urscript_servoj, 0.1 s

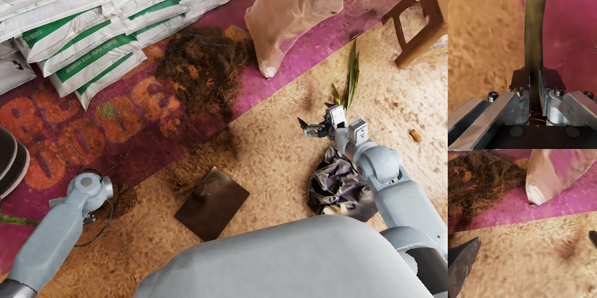R joints -94 54 38 106 27 -18 -13, 425 -336 229, 79 21 -58, 26 -96 2, 101. L joints 57 -34 13 -94 -129 -44 -74, 278 455 100, -6 41 -91, 99 14 0, 8. Camera 110 21 1199, 25 -6 -97, -23 -97 0
servoj([-1.6428, 0.9381, 0.6638, 1.8433, 0.4727, -0.3197, -0.2240]) # right
rq_move(0) # right
servoj([0.9981, -0.6018, 0.2302, -1.6333, -2.2527, -0.7626, -1.2984]) # left
rq_move(235) # left

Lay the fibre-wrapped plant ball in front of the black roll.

servoj([1.0400, -0.6117, 0.1180, -1.5667, -2.3016, -0.8070, -1.3151]) # left
rq_move(255) # left
